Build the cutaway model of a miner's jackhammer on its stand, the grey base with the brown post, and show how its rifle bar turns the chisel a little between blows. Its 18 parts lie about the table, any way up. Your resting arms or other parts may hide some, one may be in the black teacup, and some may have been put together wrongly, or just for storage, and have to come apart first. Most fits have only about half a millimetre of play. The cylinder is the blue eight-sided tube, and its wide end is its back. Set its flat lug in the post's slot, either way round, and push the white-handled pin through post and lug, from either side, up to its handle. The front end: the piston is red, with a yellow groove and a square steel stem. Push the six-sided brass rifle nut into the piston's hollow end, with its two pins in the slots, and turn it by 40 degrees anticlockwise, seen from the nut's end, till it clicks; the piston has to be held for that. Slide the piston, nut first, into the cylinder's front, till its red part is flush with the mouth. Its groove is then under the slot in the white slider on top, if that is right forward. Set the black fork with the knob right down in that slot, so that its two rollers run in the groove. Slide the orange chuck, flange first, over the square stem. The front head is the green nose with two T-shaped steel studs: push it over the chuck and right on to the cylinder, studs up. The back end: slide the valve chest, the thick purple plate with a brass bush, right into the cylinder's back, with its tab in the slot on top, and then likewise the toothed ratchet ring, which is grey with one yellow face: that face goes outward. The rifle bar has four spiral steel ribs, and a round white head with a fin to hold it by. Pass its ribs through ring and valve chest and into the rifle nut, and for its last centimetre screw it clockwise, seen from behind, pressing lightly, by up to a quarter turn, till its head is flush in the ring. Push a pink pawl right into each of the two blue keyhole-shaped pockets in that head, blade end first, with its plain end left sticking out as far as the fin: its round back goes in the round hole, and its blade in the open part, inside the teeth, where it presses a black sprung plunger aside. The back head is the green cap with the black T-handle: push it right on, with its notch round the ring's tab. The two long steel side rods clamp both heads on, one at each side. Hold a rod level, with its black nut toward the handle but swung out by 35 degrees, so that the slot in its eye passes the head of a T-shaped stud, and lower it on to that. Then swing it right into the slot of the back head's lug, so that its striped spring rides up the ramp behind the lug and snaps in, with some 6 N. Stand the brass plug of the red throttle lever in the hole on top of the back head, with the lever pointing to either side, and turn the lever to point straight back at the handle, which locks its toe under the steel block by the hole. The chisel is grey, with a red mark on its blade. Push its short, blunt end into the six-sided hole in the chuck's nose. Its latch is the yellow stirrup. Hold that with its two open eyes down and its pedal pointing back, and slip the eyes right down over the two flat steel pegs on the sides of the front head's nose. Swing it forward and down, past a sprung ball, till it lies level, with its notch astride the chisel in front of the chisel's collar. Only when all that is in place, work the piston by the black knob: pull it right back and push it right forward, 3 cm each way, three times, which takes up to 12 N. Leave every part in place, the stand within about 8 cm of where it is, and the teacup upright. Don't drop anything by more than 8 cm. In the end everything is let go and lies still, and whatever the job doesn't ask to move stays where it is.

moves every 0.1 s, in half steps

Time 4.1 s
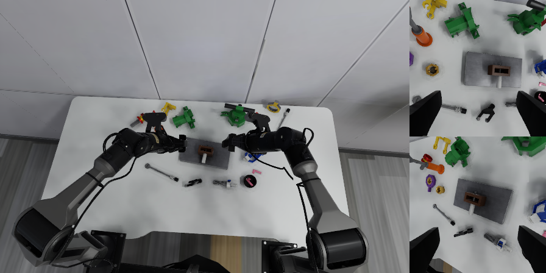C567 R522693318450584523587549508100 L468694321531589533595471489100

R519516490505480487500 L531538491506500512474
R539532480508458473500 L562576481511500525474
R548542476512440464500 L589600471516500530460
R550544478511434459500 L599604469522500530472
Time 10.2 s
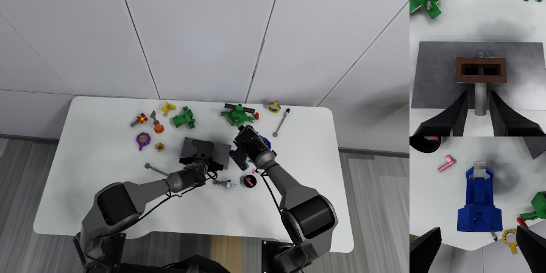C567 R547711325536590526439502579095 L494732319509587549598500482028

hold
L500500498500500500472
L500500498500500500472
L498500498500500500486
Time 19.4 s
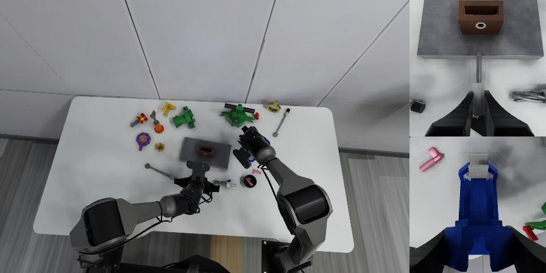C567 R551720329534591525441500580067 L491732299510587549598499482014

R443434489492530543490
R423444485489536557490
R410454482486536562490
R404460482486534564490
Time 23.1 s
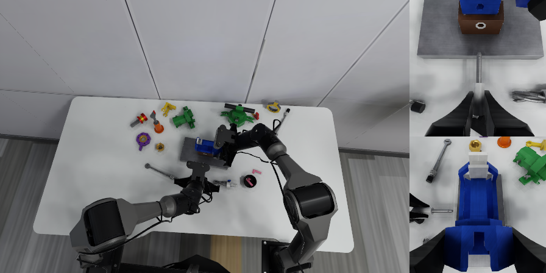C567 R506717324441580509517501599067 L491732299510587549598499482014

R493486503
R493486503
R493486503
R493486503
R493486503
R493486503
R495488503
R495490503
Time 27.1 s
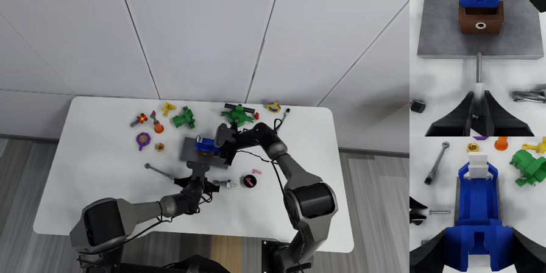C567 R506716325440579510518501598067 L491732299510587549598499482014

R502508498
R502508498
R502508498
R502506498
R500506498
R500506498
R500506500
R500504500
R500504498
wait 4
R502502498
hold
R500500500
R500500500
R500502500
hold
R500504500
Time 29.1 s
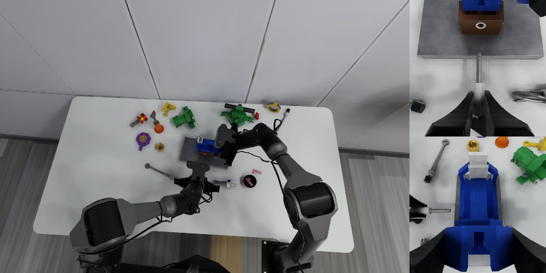C567 R507717324441580510518501598067 L491732299510587549598499482014

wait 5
R500502500
R498504502
R498508502
R500510502
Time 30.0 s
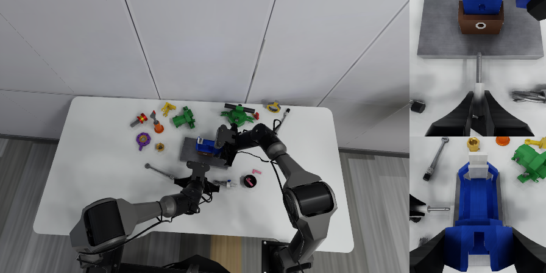C567 R507719324441580510517501599067 L491732299510587549598499482014

R498512500
R498516500
R500514500
R500514500
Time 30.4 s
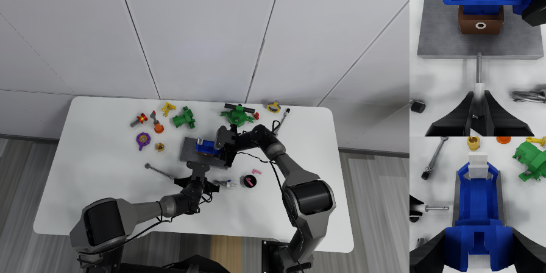C567 R507721324441580510517500599067 L491732299510587549598499482014

R500514500
R500512500
R500514500
R500516500
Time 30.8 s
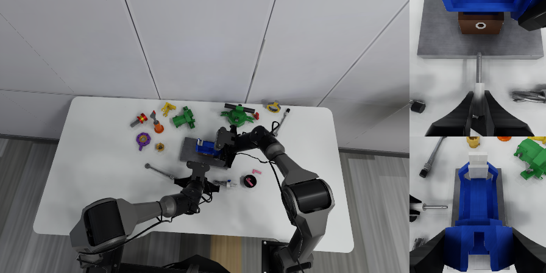C567 R507723324441580510517500599067 L491732299510587549598499482014

R500514500
R500514500
R500516500
R500516500
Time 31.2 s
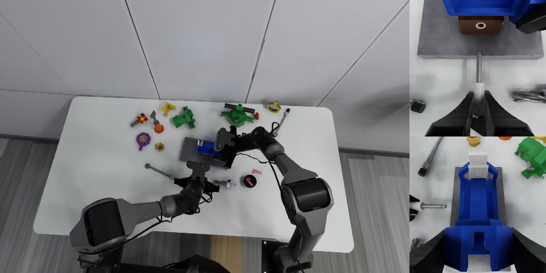C567 R507724324440580510517500599067 L491732299510587549598499482014

R500514500
R498514498
R500500500500500500490
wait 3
R500506502
R500512500496502499490
R500514500
R498518500
R500524500
R500528498
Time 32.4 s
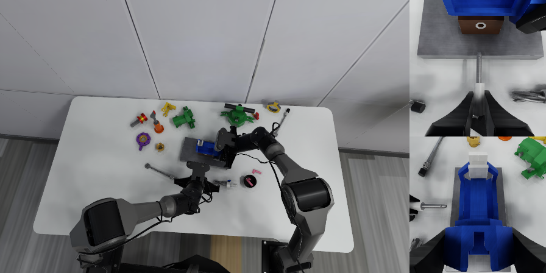C567 R507724324440579510517500599067 L491732299510587549598499482014

R500500500500500500490
hold
hold
hold
R500504500500500500523
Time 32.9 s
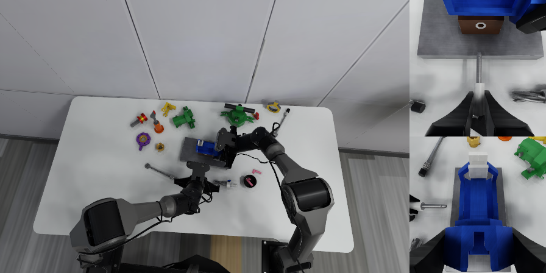C567 R507724324440579510517500599068 L491732299510587549598499482014

R500504500500500500523
R500504500500500500519
R498504498
R499502496
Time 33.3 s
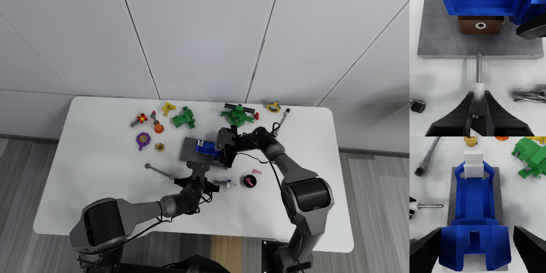C567 R507724325440579512518499598088 L491732299510587549598499482014

R499502496
R499504496
R497504495
R497502495
R499502496
R499504496
R499504496
R497502495
R497502495
R497504495
R499504496
R499502496
R499502496
R499504496
R499504496
R497502495
R497502495
R497504495
R499504496
R499502496
R499504496
R499504496
R533466491499500494500 L504498517504500501490
R567428486501500486500 L509498533508500500490
R590426492511506468500 L512498546506500499490
R599444498522512450500 L511500550
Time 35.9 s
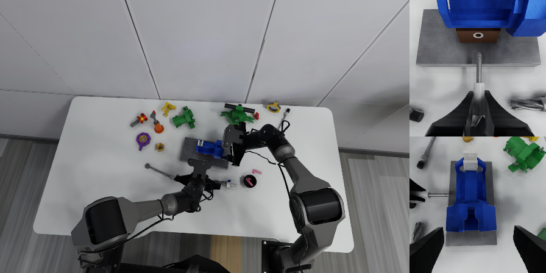C567 R517715325449584517519492598088 L492732303511585551598499481014

R593476498537512445500 L508502537
R587496495547508447500 L506504520
R576508490558498454500 L505508507
R568510489563490459500 L503508503
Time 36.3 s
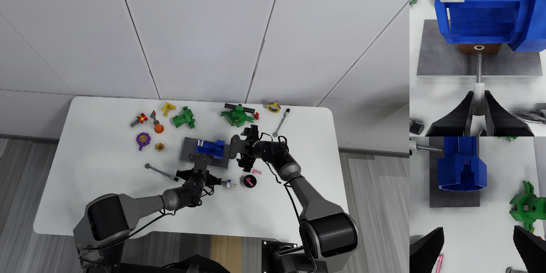C567 R531714324475588540516462591088 L492731306510585552598500481014

R554512490565482465500 L503508503
R543510491566476470500 L503506503
R520510494560470481500 L503506503
R499504494543470491500 L503506503
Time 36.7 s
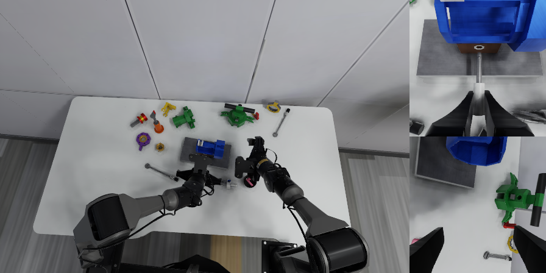C567 R538717322481574565498434575088 L492731306510585552598500481014

R476508488539464501500 L503508503
R449524470529454517500 L503506503
R430540456518446531500 L504506501
R441532462506460526500 L504504501
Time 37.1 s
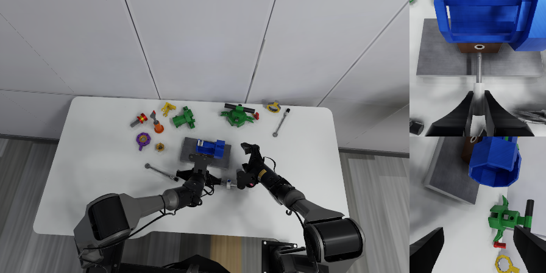C567 R531721319459560569488422561088 L492732306510585552598500481014

R461516473500476516500 L503504503
R487506487499492506500 L503504503
R498506491 L503504503
R498508491 L504504501
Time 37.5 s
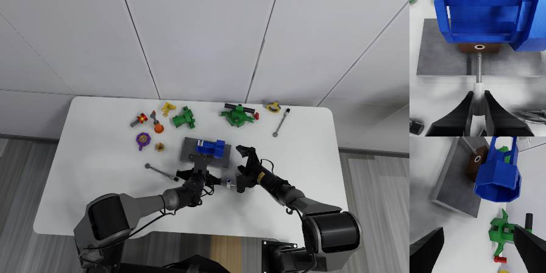C567 R528721317452557567488421560088 L492732306510585552598500481014

R498508491 L506504501
R498508491 L504504501
R498508491 L504502501
R498508491 L504502501
R500508492 L504502501
R499506494 L504502501
R498504498 L504502501
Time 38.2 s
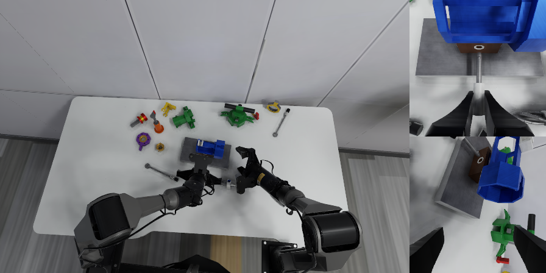C567 R528722316452558566488421560088 L492732306510585552598500481014

L502504500
L502504500
L502504500
L502504500
L502504500
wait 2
